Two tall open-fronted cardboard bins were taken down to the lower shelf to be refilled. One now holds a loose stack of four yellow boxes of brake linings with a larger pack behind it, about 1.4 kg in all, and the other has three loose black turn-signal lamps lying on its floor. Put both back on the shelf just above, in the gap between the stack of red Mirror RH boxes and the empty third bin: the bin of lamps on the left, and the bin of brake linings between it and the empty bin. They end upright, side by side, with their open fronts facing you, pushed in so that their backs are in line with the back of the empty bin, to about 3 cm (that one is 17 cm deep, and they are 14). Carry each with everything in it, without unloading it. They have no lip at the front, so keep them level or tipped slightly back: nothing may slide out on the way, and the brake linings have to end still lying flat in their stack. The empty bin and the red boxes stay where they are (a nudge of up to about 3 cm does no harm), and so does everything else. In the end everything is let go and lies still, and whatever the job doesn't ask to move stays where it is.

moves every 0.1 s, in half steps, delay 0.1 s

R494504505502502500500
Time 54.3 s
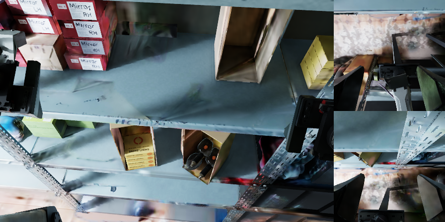C554 R571606315505556583600503492087 L424608327503590543600502490087

R489510509506504499500
R466524518512506499488
R450532524518510498488
R425536531526510497480
R420538539532512498487
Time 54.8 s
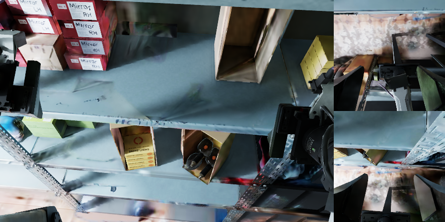C554 R561614316498555583600503500073 L424608327503590543600502490087

R412544544532512502481
R413546548533516506488
R411540548536520512486
R405538549536520516493
R399540550534520518495
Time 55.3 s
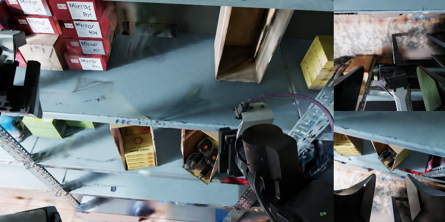C554 R535631320486548586599500516048 L424608327503590543600502490087

R391546549530516519500
R386548545531514521500
R380544542531512523500
R377544538529510525500
R375544536529508525500
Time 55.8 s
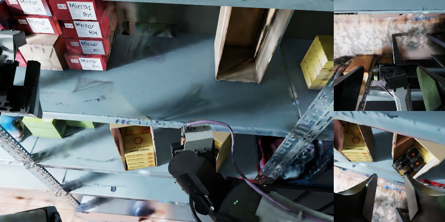C554 R512651325485542590598497518045 L424608327503590543600502490087

R375546534527506525500
R373544532527504525500
R373544530527502525500
R367534531529502527500
R364534529531498525500
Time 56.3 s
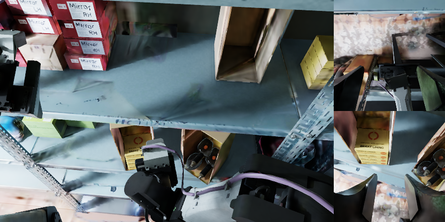C554 R490673328483536592598494520045 L424608327503590543600502490087

R372542526532496519500
R392544522528496515500
R405542517526498513500
R429522514521500512500
R449514508517500510500
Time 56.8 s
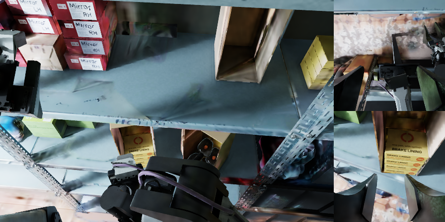C554 R469689331477524594597495525045 L424608327503590543600502490087

R472500505511502507500
R486496504509504505500
R492492501506504503500
R496496500504504502500
hold
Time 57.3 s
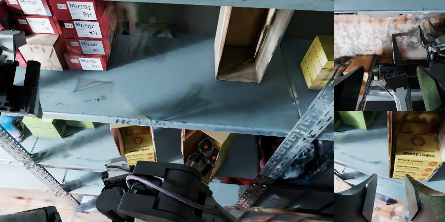C554 R464690332476519595597498525045 L424608327503590543600502490087

hold
hold
hold
hold
hold
hold
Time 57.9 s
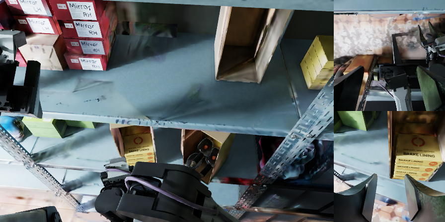C554 R464689332477518596597498524045 L424608327503590543600502490087

hold
hold
hold
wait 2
R495506509500498498500
R492508519500496496500
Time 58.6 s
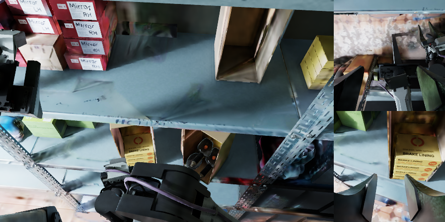C554 R464690332477518596597497524045 L424608327503590543600502490087

R487514542501494494500
R481518561499492494500
R479514581500494496500
R480508587500494498500
R479506583500494498490
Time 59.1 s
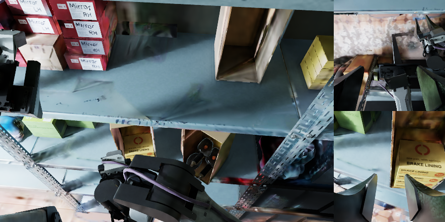C554 R461692341477517596597495524045 L424608327503590543600502490087

R478508577500492496490
R482510574498492496480
R486512572497494494486
R492514557495494494486
R495516543495494492494
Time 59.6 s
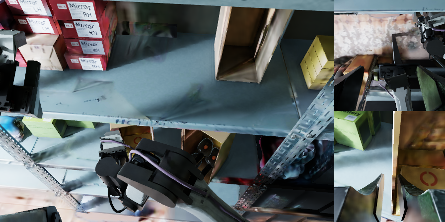C554 R457690357478513597597497523021 L424608327503590543600502490087

R498520522493494493480
R499520510493494493484
R501518506493494493494
R498518504493492495500
R498518504493492495500
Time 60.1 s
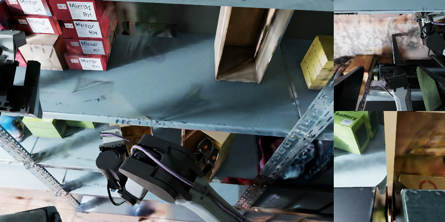C554 R457690360479513597598496522002 L424608327503590543600502490087

R498518504493492495500
R494498505498494498499
R491478507502496504499
R487446508507496507499
R483412510513498513499
R484376502520502518499
R487340495527506525499
R500332468525512525499
R507324441525518529499
R521330403521524528499
R531338382519528528499
R548342372519530524498
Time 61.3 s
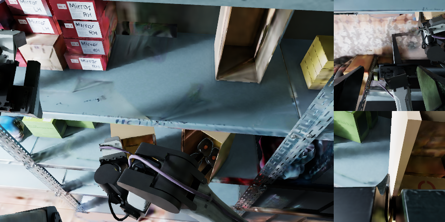C554 R461690346479517596597491523003 L424608327503590543600502490087

R561346376519534522498
R574338391522536518498
R586334404523540511498
R591314431527540505498
R596300455530538497498
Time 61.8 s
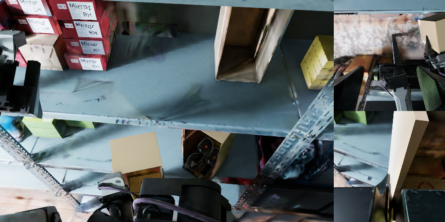C554 R467681317477520595596489525003 L424608327503590543600502490087

R599278489530540495498
R604262512531542492498
R606254526531544490498
R600242531531542490498
R596234533530540495498
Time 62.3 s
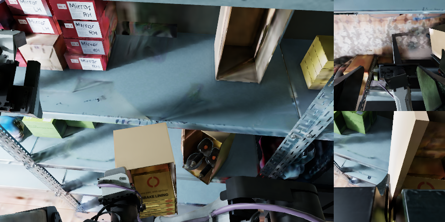C554 R474654310480521596597489523003 L424608327503590543600502490087

R603230535530538497498
R615234535531538492498
R623240535531538488498
R624240532529538491498
R624236532530538497498
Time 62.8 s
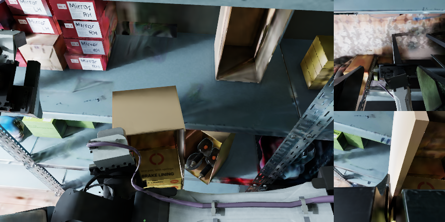C554 R477621313484522596598491518003 L424608327503590543600502490087

R627246540530538501498
R630266550530538499498
R629304574528542499498
R625328591526544499498
R610362604529542507498
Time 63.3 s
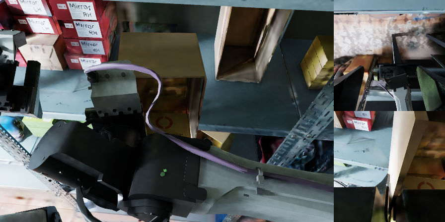C554 R483593321491521597599496510003 L424608327503590543600502490087

R588380607532538517498
R565408593534528520498
R549434579532520520498
R533462561528512517498
R524472550524508517498
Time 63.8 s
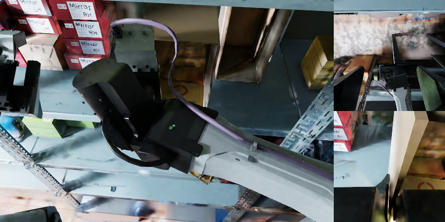C554 R490594342504517599600494498003 L424608327503590543600502490087

R518474538518506516498
R516478530514506515498
R515488524510506513498
R512500519505504509498
R514498515505504506498
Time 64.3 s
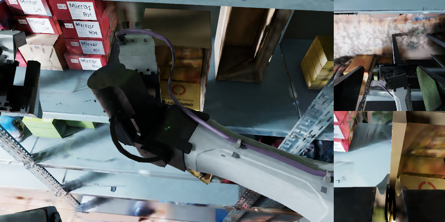C554 R490600347503515599600494498002 L424608327503590543600502490087

R514498515503504506498
R513498513502504504499
R513498513502504504499
R513498513502504504499
R513498513502504504499
R513498513502504504499
R513498513502504504499
R513498511
R513498509
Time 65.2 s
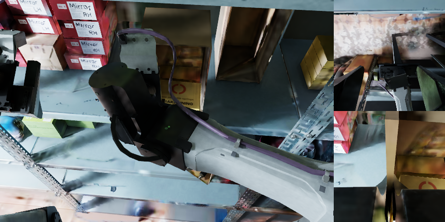C554 R490600348503515599600496498002 L424608327503590543600502490087

R513498507
R511498505
R510498503
R510498503
R510498503
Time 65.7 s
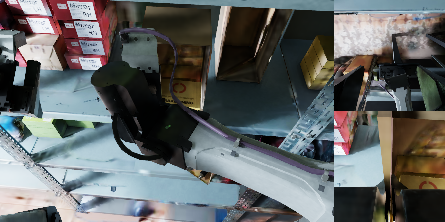C554 R490600349503514599600497497002 L424608327503590543600502490087

R515482504504502502499
R517464506508504503499
R525426511517506506499
R534388514523508509499
R536360532532508517499
R533332547539506524499
R530320567543502527499
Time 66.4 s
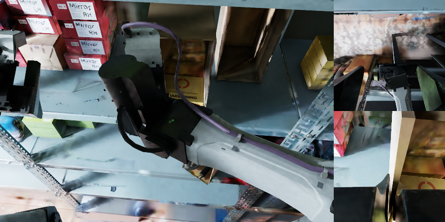C554 R493600353504514599600493497002 L424608327503590543600502490087

R523308580548498531498
R521298582552496530498
R523288580556496532498
R527276576560496530498
R532266571564496531498
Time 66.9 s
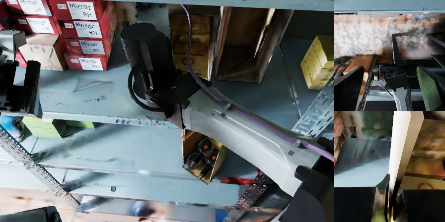C554 R497600373504514599600492497003 L424608327503590543600502490087

R538256568568498529498
R542246566572498528498
R541238558574498528498
R538232550576500528498
R533230541576500528498
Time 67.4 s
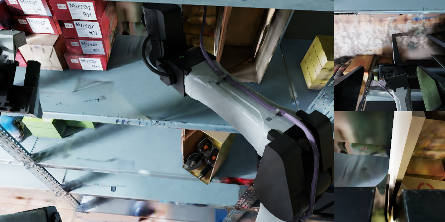C554 R503599393505514599600492497003 L424608327503590543600502490087

R528228531575500526498
R515270523565498523498
R504314520553496520498
R493388511532496517498
R481460510512494513498
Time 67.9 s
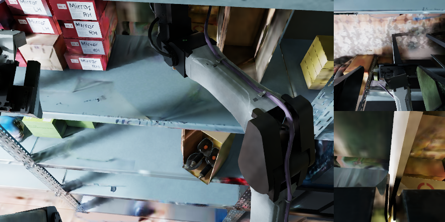C554 R506599404505513599600493496003 L424608327503590543600502490087

R481486506503494512498
R482512504495496509498
R484510504497496506498
R484508504497496506499
R484508504496496504499
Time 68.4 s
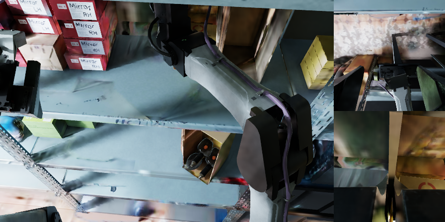C554 R506600405505513599600495496002 L424608327503590543600502490087

R484508504496496504499
R484508504496496504499
R484508504496496504499
R484508504496496504499
R484508504496496504499
R484508504496496504499
R484508504496494502499
R486508502496494502499
R486508500496494500499
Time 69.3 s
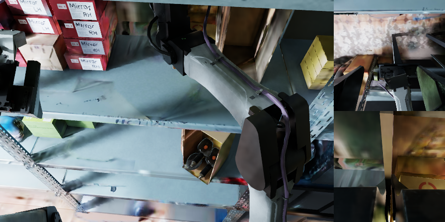C554 R505600406505513599600496495002 L424608327503590543600502490087

R486508500496494500499
R486508500496494500499
R486508500498494500499
R486508498498494500499
R486508498498494500499
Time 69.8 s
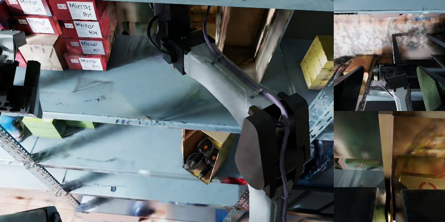C554 R505600406505514599600497495002 L424608327503590543600502490087

R492508497498496500539
R498508496498498500539
R498506486500500502527
R501498474
R498500448 L509506507508498499500
R497486424504502504500 L520512514514498498500
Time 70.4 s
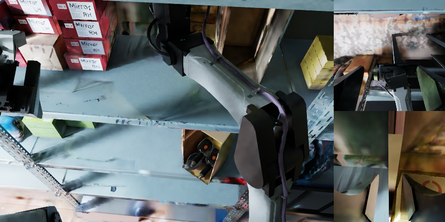C554 R505603406504516599600496496040 L424608327503590543600502490087

R505486387502504502505 L546526519528496497487
R503482363504506502505 L567530525542496497487
R506484340504506502515 L589542526556494494479
R515482331504508504512 L598544533563492491486
R526482322504508502521 L609548538565492485480
